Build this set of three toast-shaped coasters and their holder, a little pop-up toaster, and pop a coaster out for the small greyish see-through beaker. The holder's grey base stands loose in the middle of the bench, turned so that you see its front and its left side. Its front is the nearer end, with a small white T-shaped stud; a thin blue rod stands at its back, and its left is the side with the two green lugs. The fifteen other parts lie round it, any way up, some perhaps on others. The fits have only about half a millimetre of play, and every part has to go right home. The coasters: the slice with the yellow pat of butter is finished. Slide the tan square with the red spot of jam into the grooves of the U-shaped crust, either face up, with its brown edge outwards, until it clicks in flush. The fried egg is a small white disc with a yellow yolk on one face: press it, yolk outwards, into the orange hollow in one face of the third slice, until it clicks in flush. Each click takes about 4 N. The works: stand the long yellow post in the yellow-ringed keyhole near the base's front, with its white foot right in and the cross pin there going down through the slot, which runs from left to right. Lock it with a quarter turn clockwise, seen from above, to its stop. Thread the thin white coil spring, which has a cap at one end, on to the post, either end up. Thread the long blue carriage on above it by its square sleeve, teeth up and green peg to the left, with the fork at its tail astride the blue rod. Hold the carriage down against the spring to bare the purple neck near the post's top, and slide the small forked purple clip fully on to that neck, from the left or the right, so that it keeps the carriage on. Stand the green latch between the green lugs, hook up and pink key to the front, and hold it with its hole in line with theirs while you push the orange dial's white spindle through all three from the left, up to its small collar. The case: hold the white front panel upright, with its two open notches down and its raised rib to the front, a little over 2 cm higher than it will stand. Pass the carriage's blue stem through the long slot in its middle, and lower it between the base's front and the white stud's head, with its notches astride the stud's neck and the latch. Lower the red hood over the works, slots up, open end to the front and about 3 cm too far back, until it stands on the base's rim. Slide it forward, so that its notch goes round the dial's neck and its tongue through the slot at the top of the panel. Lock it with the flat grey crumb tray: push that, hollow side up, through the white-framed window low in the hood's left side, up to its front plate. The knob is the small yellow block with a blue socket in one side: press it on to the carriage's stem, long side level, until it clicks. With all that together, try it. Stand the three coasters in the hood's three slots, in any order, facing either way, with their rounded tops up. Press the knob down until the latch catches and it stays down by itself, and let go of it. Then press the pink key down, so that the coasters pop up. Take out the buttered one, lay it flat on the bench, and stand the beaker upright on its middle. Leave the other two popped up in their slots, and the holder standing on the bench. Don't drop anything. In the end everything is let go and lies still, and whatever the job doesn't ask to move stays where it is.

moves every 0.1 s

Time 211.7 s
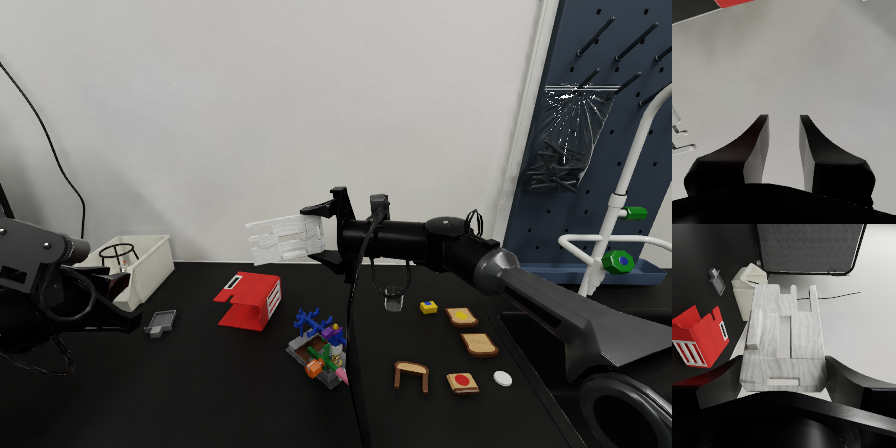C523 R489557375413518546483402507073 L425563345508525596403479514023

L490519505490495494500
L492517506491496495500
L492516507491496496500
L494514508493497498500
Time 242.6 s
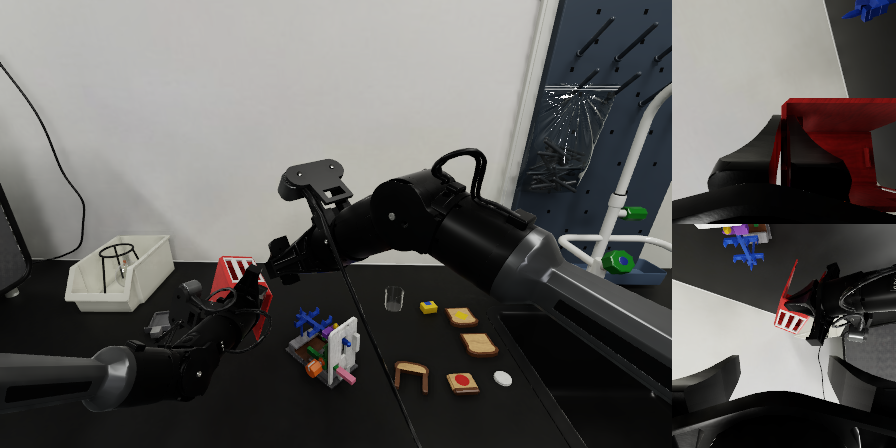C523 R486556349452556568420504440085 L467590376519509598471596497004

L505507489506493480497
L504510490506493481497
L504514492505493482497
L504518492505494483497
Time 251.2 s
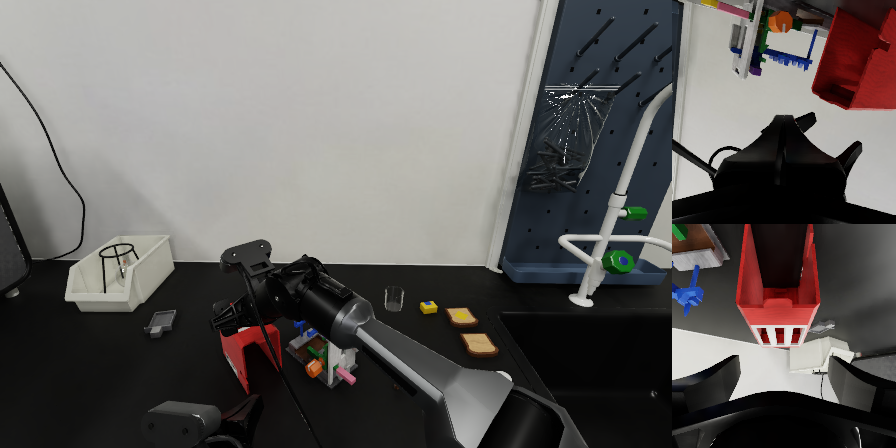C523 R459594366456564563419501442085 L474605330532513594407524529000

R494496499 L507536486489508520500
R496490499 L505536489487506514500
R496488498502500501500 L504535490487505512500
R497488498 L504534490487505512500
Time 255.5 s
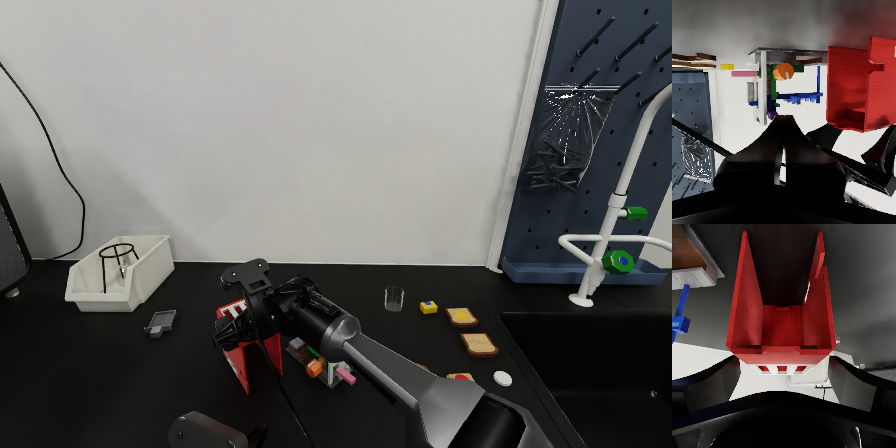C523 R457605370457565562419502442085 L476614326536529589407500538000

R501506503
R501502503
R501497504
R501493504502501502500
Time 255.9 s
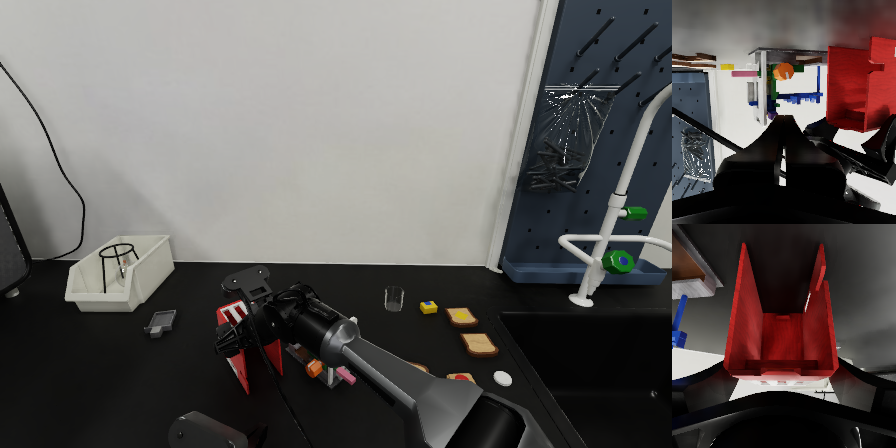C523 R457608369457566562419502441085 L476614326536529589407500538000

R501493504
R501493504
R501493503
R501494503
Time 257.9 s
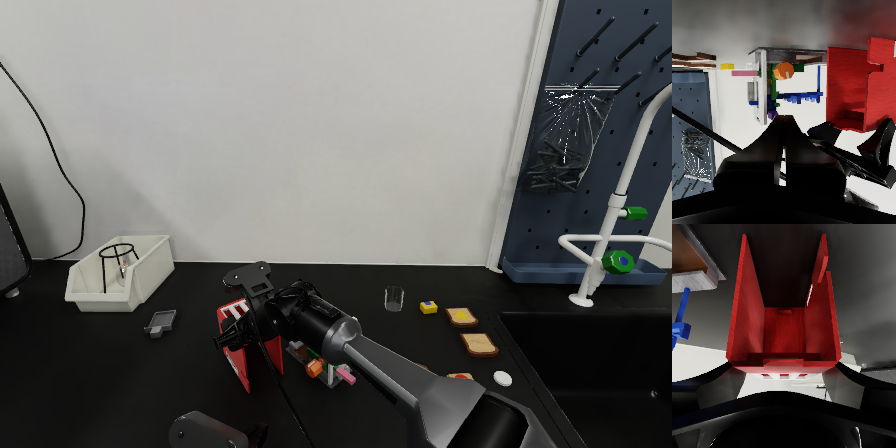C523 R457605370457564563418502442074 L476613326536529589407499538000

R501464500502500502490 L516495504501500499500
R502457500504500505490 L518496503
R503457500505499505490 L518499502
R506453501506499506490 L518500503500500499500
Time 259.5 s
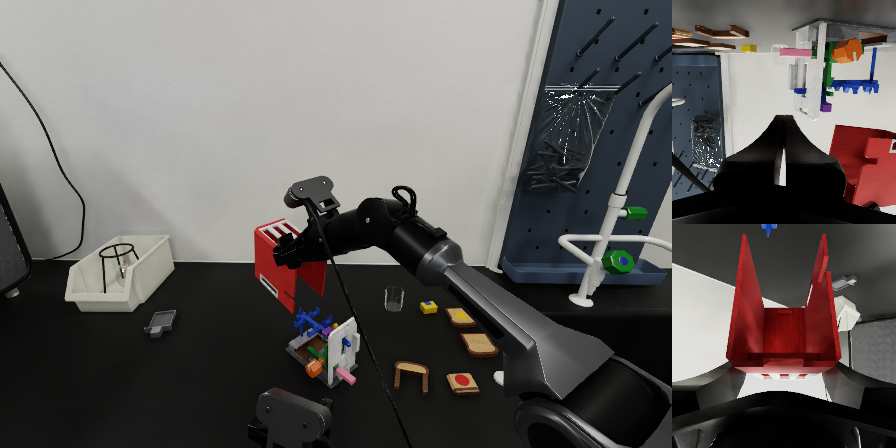C523 R481567377444548567425504434074 L500610332538523590408502538000

R514501504501496503490 L519503501
R509504503501497504490 L517506501498501500500
R507505502500497504490 L518509500
R504504502500497504490 L516508500498501501500
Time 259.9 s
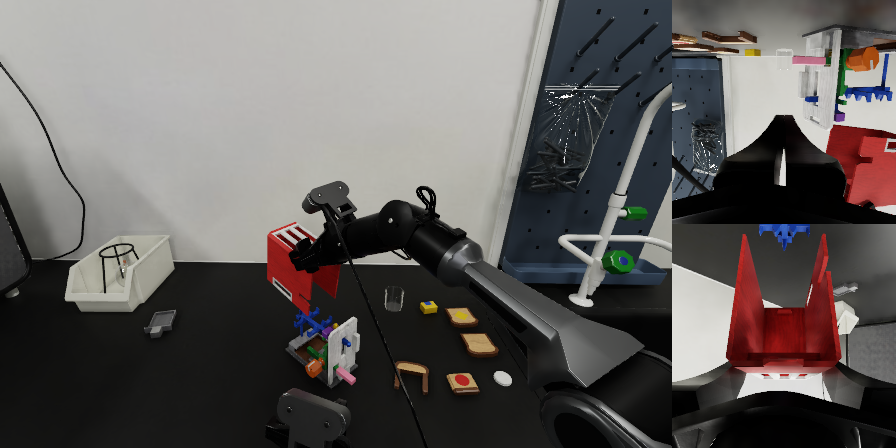C523 R487569378442548566427505432074 L504613334537524590407502538000

R502506502499498503490 L512507498
R500506501498499503490 L509506498498501501500
R499507500497500503490 L508506498498501501500
R499507500497500503490 L507505498
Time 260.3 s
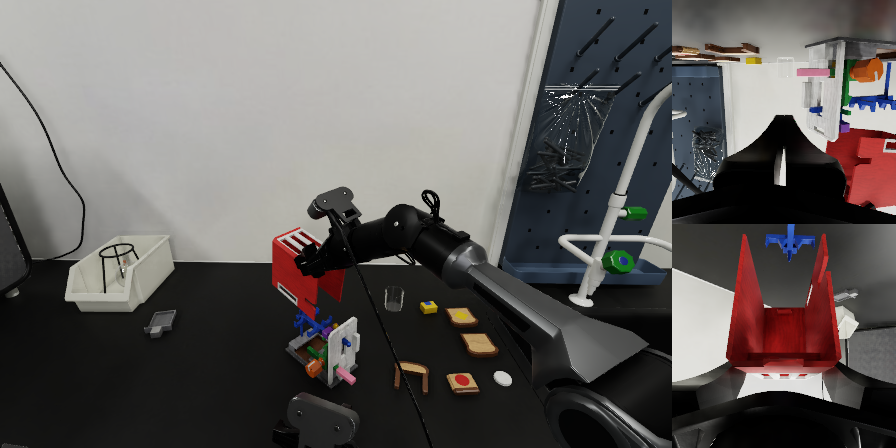C523 R489572379442550565427505431074 L506615334536526590407501537000

R499507500497500504490 L507504497498502501500
R499506501497500504490 L507504497
R498506501497500504490 L507503497498501501500
R497505500497500504490 L507503497
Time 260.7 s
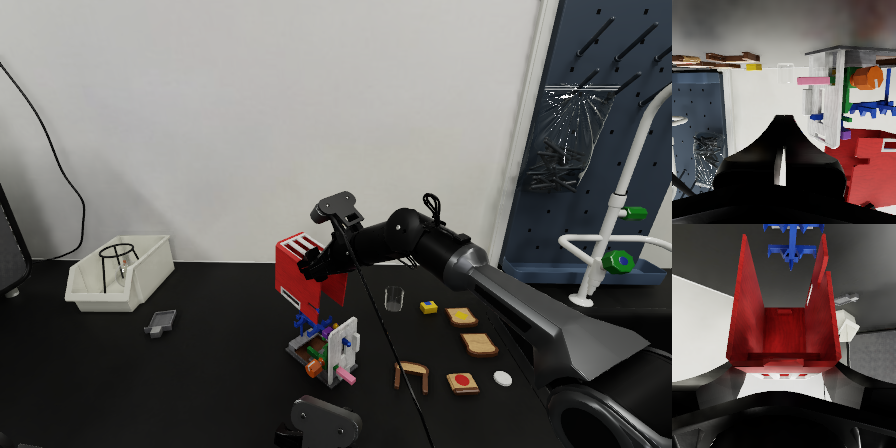C523 R490574379443551564427504432074 L506617334535528589407500537000

R496504499497500503490 L507500497
R495502499498499504490 L506499497
R495500499498499504490 L506498497
R496501500498500504490 L506498497
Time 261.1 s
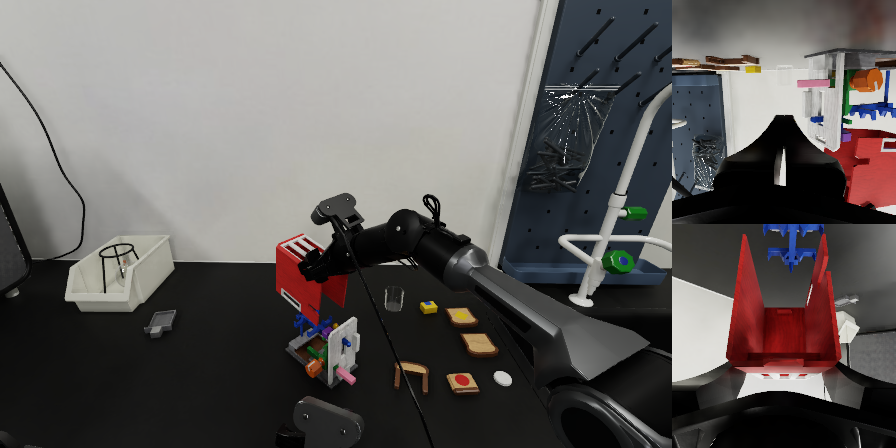C523 R490575379443551564427504432074 L507618334535529589407499536000

R495501500498500504490 L506498497
R495501499498500504490 L504498497
R496501500498500503490 L503498498
R497502500 L501498499
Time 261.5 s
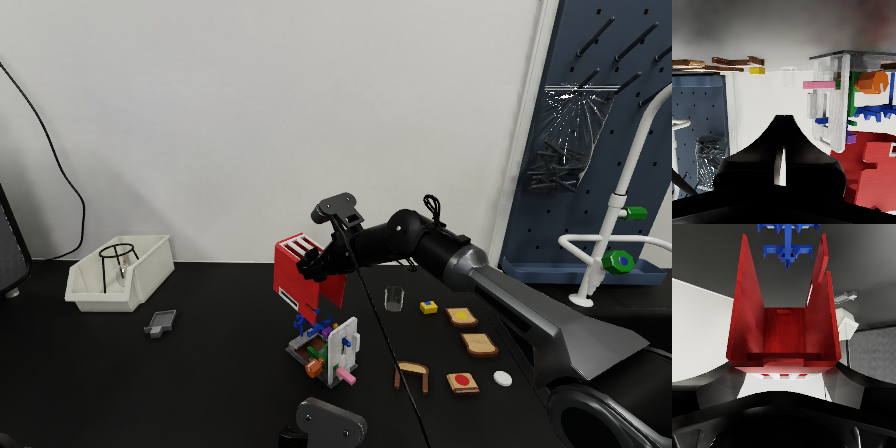C523 R489575379442550564427502432074 L508618333536529589407500537000

R498502500 L501497500
R498502500 L500497500
R499502500 L500498500
R499502501 L500498500
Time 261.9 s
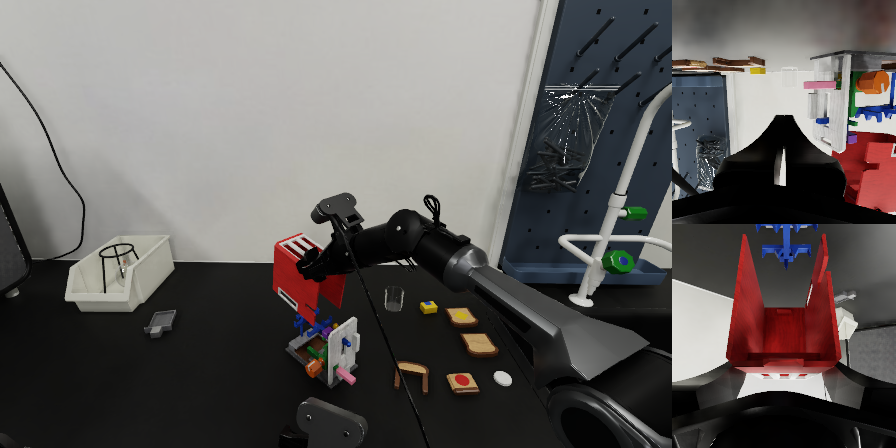C523 R489575379441550564427501432074 L508618333536529589407500538000

L500498500
hold
hold
R500498499
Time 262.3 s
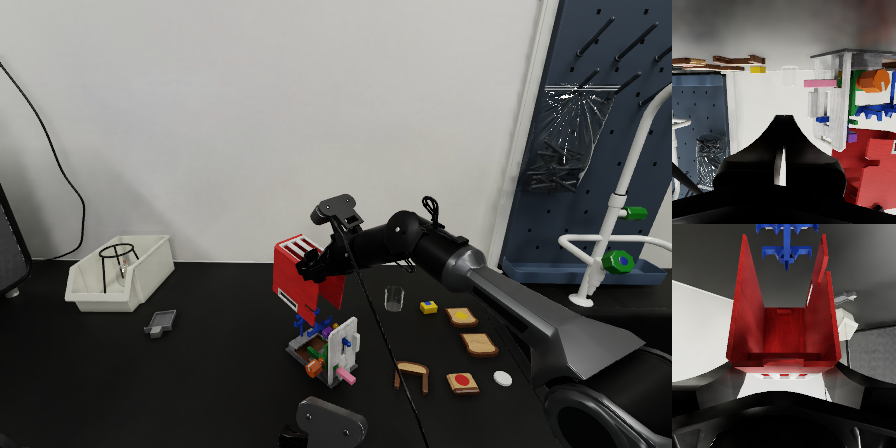C523 R489575379442551563427501432074 L508618333536529589407500538000

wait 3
R499503499
R498506498499499499490
R498508498498499498490
R498511498498499498490
R498514498497499497490
R498515499497499497490
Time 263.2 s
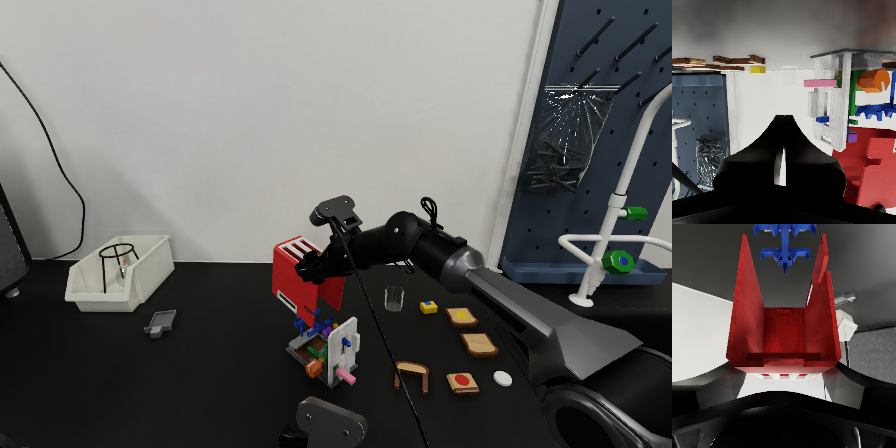C523 R489577379442552563427500432074 L508618333536529589407500538000

R499513499497499497490
R499509499
R499505499
R499503499
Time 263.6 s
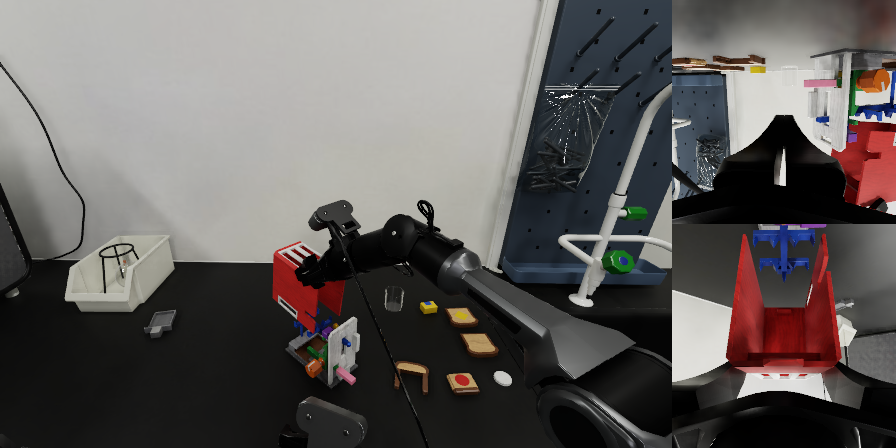C523 R488579379442554561427500431074 L508618333536529589407500538000

R499503499
R499503499
R500503499
hold
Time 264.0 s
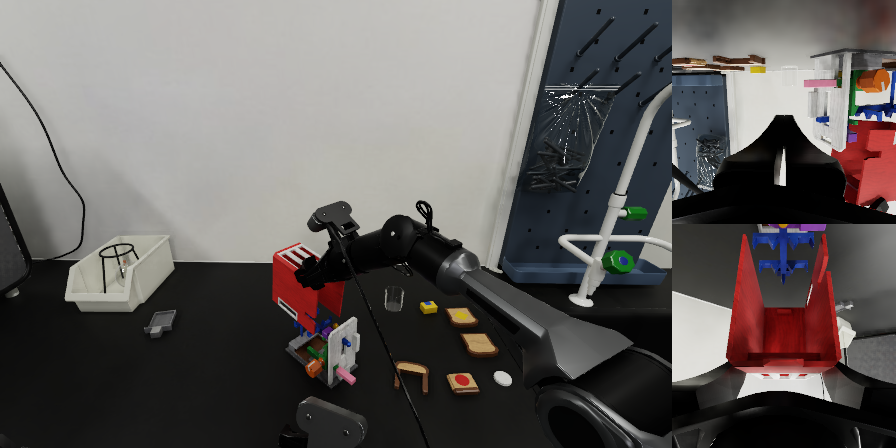C523 R488579379442554561428501431074 L508618333536529589407500538000

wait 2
R500503500
R500506500
R500505500
R500503500
hold
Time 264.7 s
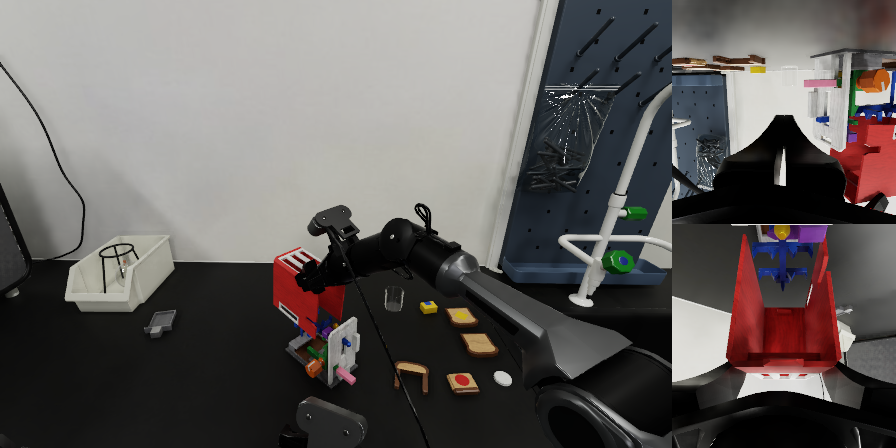C523 R488582378443556560428500431074 L508618333536529589407500538000

R500498501
R499497501
R499496501
R500497501
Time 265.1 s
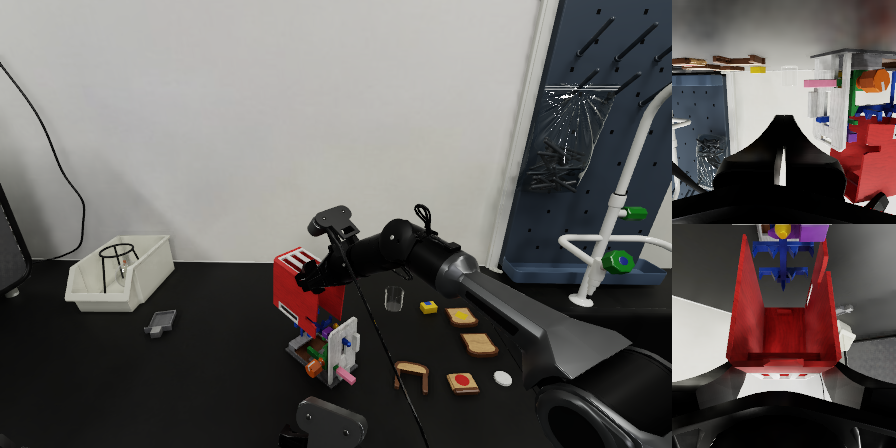C523 R488582379443555560428500431074 L508618333536529589407500538000

R500498500
hold
R500498500
R500497500
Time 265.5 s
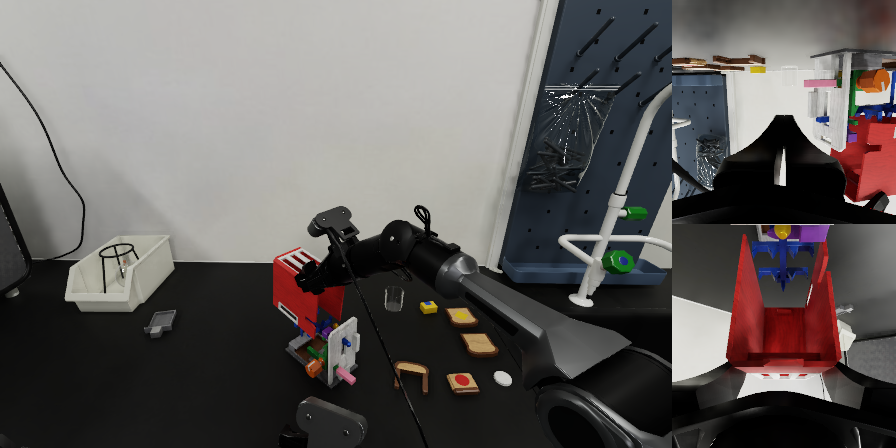C523 R488582379442555561428500431074 L508618333536529589407500538000

R500497500
R500497500
R500497500
R500497500
R500497500
R500498500
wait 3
R502500500
R503501501501501500490
R502504501
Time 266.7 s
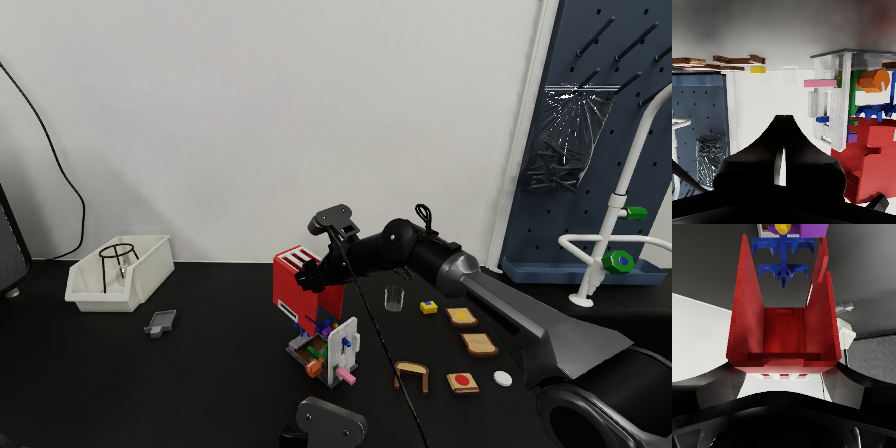C523 R488581379442554561427501431074 L508618333536529589407500538000

R500507501500501499490
R499510501
R499511501498500499490
R499513501
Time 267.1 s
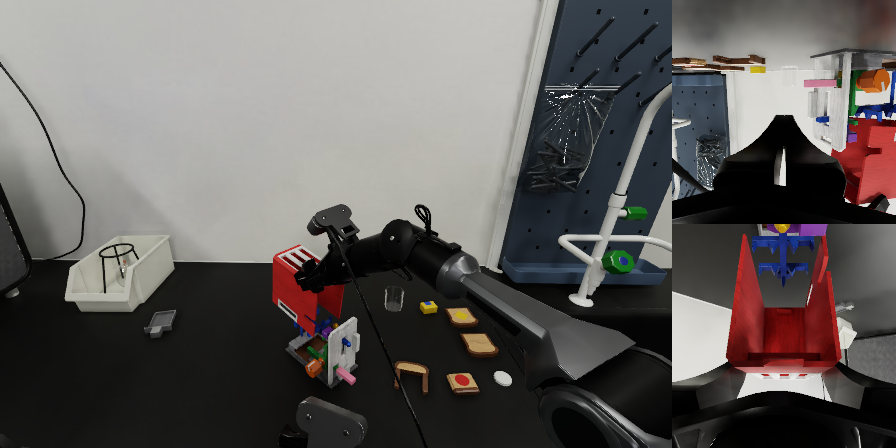C523 R488581379443554562427501431074 L508618333536529589407500538000

R500515502
R499517503497500498490
R499518503497500498490
R498521503497500497490
R498523503497500496490
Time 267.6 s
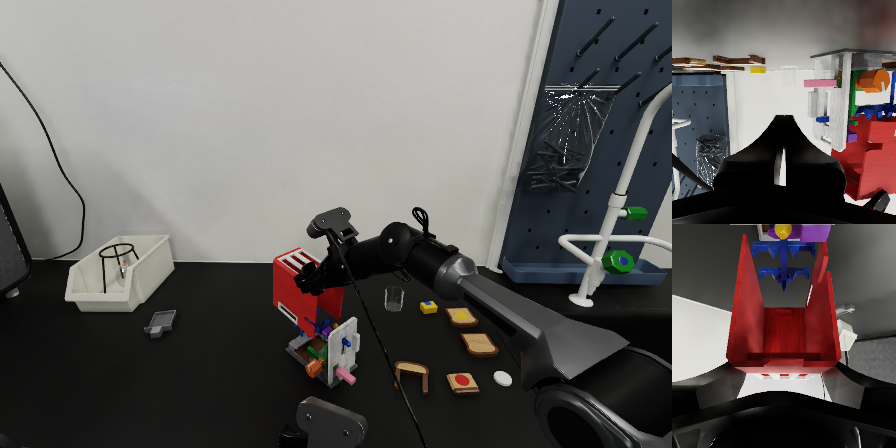C523 R488583379443555561427501431074 L508618333536529589407500538000

R498524503496500496490
R498524503496500497490
R499524502496500497490
R499524502496500496490
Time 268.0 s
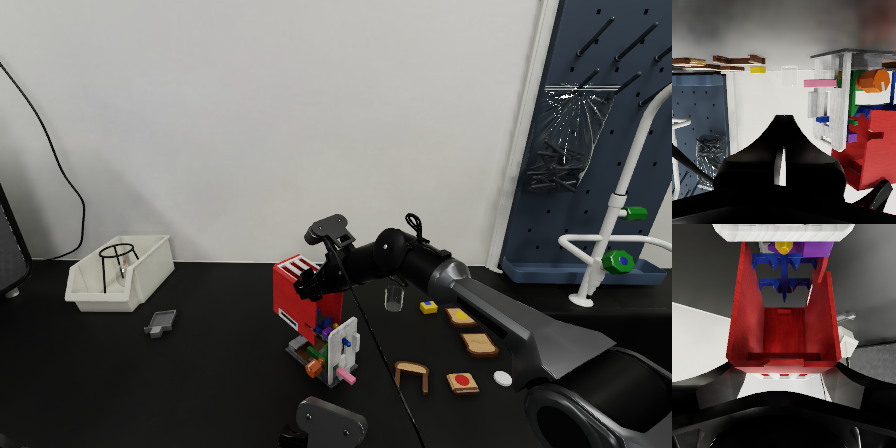C523 R487587380444557560427501432074 L508618333536529589407500538000

R499524502496500496490
R498525502496500496490
R498524501496499497490
R499523501496499497490
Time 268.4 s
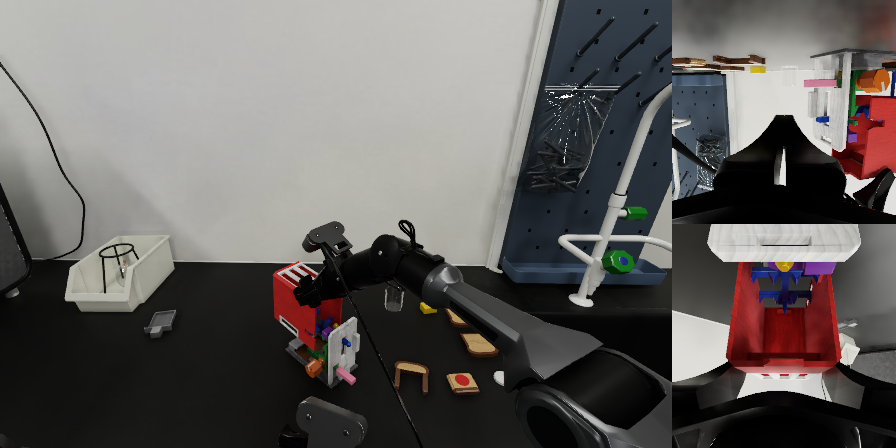C523 R487591381446559559427501432074 L508618333536529589407500538000

R499522501496499497490
R499521500496500497490
R499519500497500497490
R499519500497500497490
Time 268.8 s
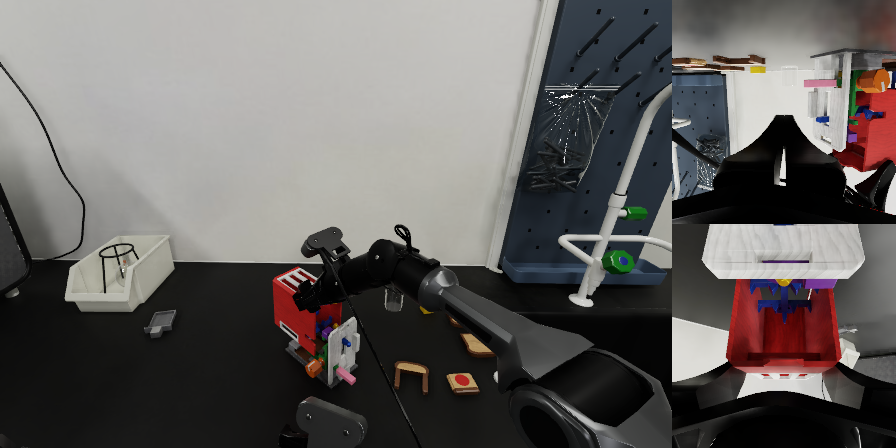C523 R486594381446561558427501432074 L508618333536529589407500538000

R499520500497500497490
R500520501497500497490
R500517501497500497490
R500513501498500498490
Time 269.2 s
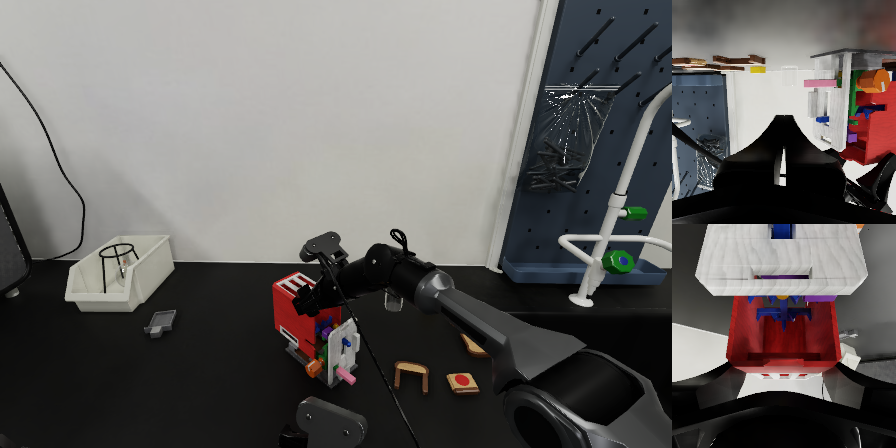C523 R486597381447562558427501432074 L508618333536529589407500538000

R501511500
R501510499
R501510499
R501510499
R501509499
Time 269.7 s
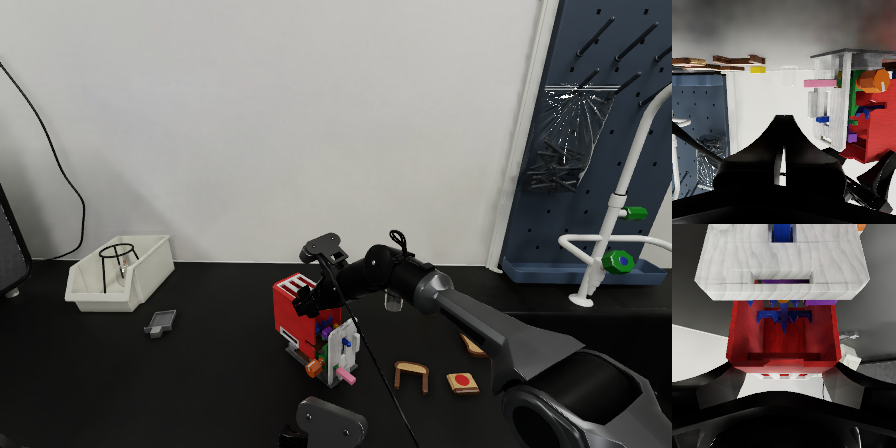C523 R486598381447563557427501432074 L508618333536529589407500538000

R501507499
R500504500
hold
hold
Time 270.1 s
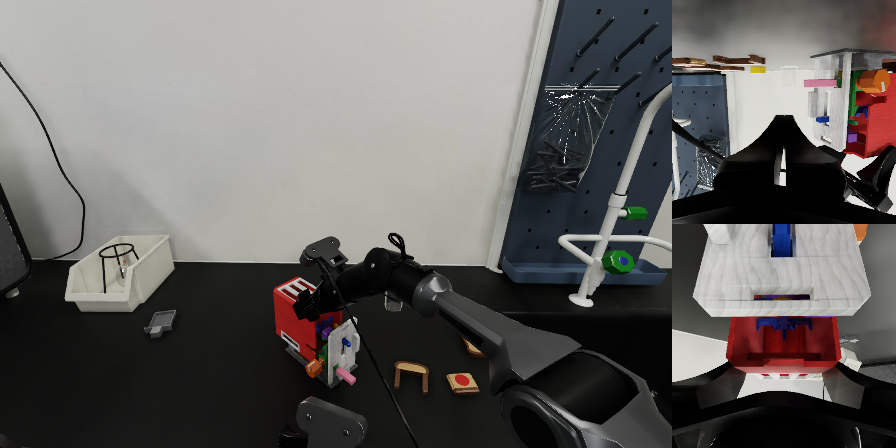C523 R486599381448564556427501432074 L508618333536529589407500538000

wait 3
R500500500 L500502508
R500501500 L501504517
R500502500 L503506523
R500503500 L503510526
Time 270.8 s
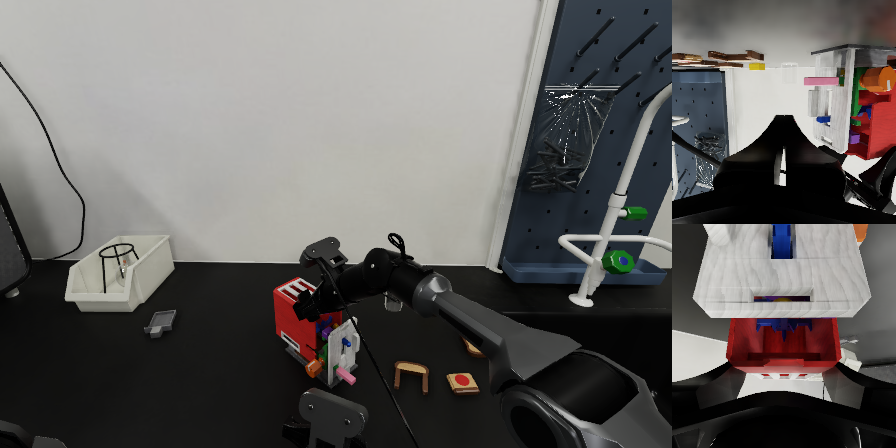C523 R486600381448564556427501432074 L509617337536528589407501538000

R500504500 L503512525
R500503501 L504511524
R500503501 L504510524
R499502501 L504509524
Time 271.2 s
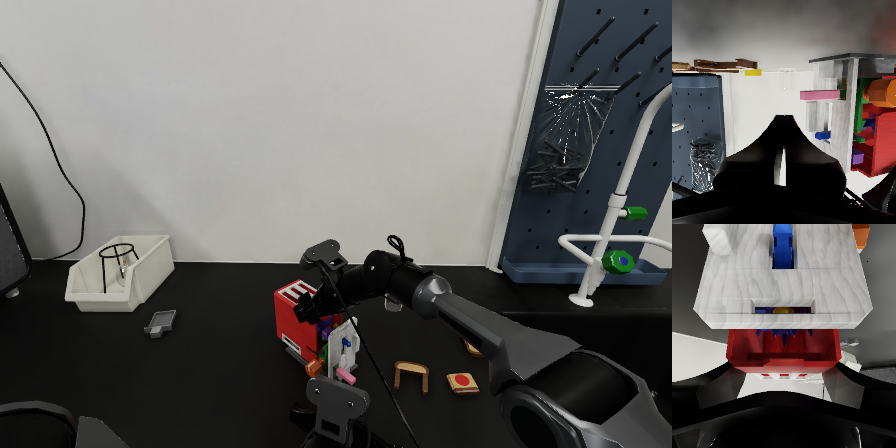C523 R487601381448565556427501431074 L510620344536529589407500538000

R499502501 L502507517
R499502501 L502506515
R499504501 L502505515
R499503501 L502504513
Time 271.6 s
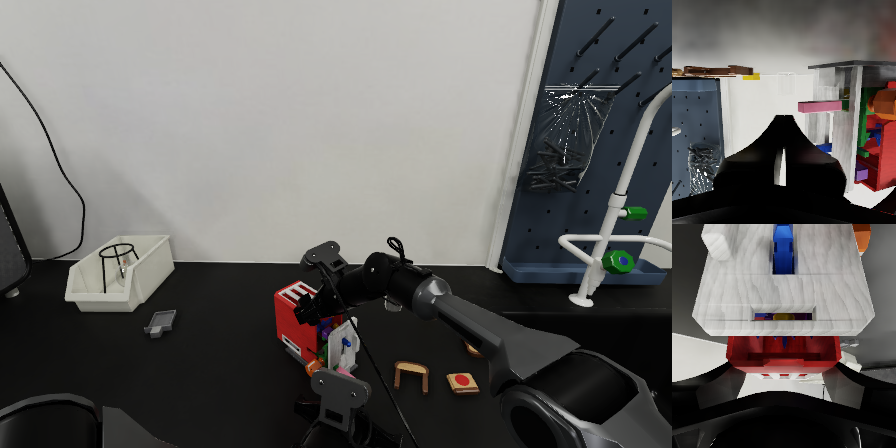C523 R487602381448565556427501432074 L511623349537529588408500538000

R499504501 L501503511
R500505501 L500503511500499499500
R500506501 L501502511
R500506500 L501502512
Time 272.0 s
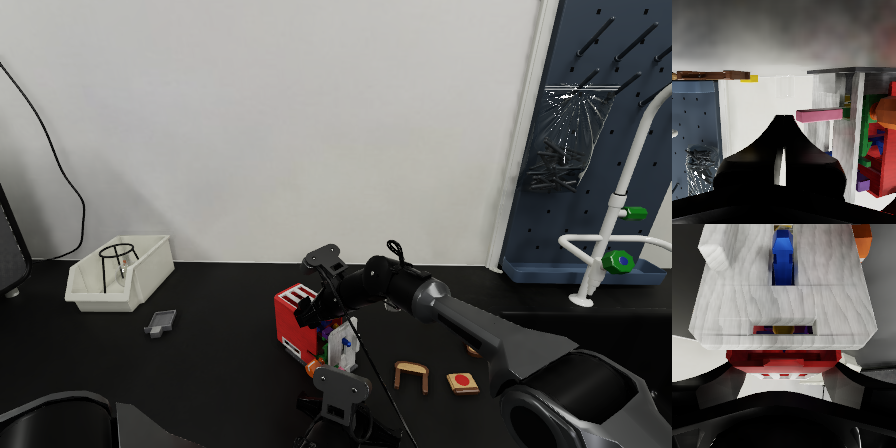C523 R487604381448565556427501431074 L512624352536529589407500538000

R500504501 L500501509
R500504501 L500501509
R500503501 L500501510
R500503501 L500500509
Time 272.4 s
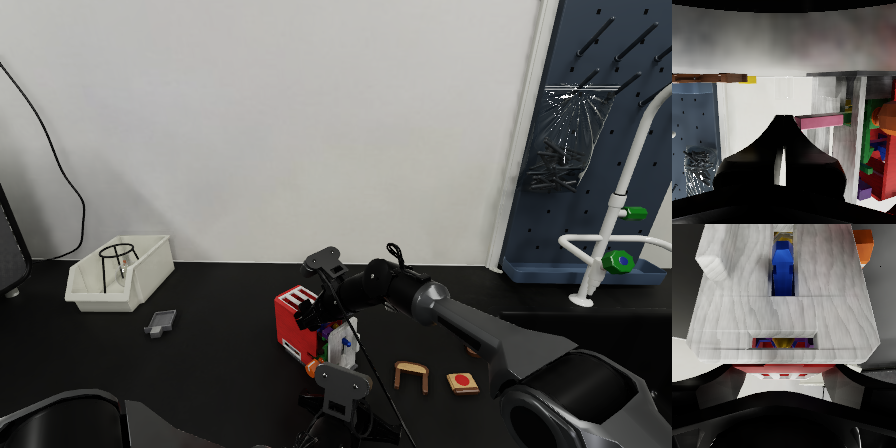C523 R487605381448564556427501431074 L512625354536529589407500538000

R500502501 L499499507
L499499504
L500499503
L500499503
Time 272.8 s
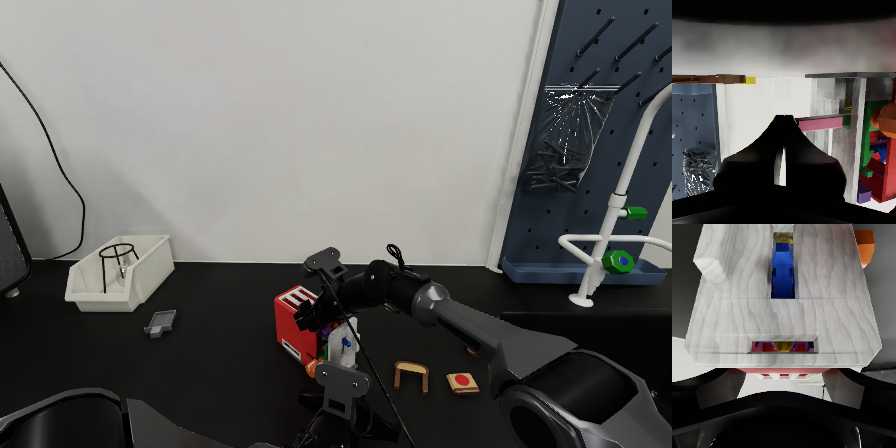C523 R487605381448564556427501431074 L512625355536529589407500538000

L500498503
L499498503
L499499502
hold
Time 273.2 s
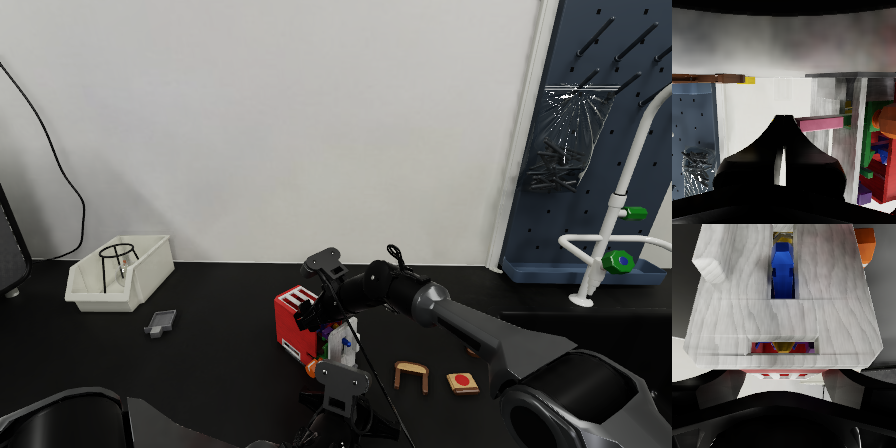C523 R487605381448564557427501431074 L512625355536529589407501538000

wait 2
R500500500499500499490
hold
R500499499498500498490
R500498499498500497490
R502498498499500497490
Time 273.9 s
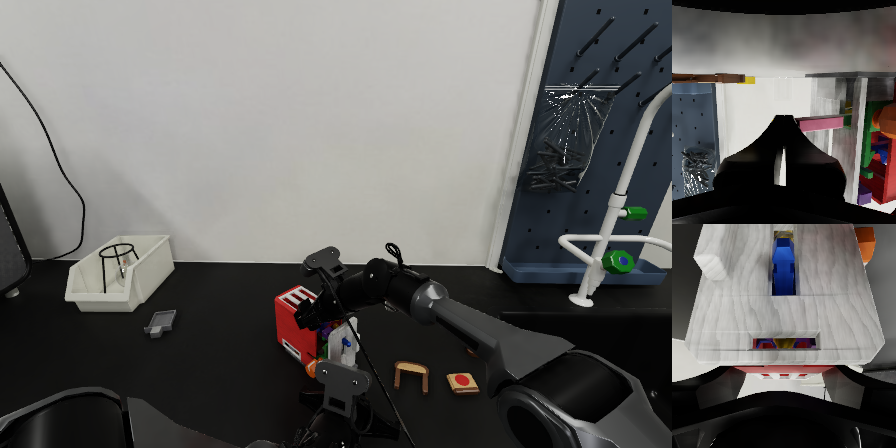C523 R487605381449565556427501432074 L512625355536529589407501538000

R504499498
R505499497
R506499496
R507499495
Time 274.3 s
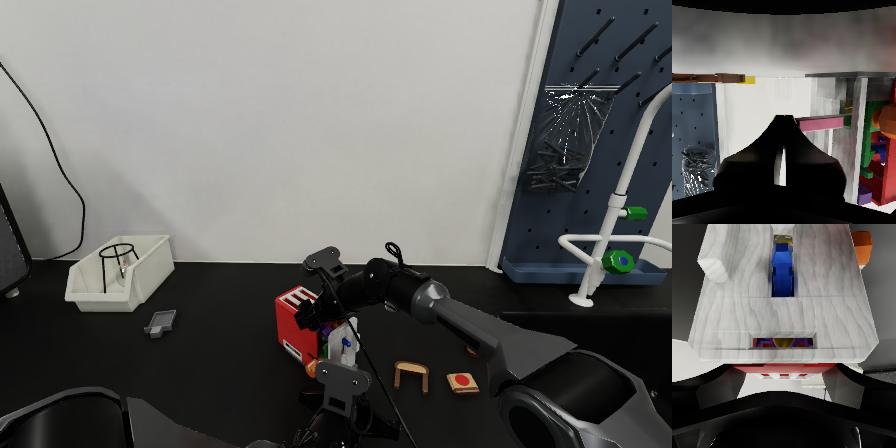C523 R487605380449566556427501432074 L512625355536529589407501538000

R507499495
R507500495
R507500495
R507500496
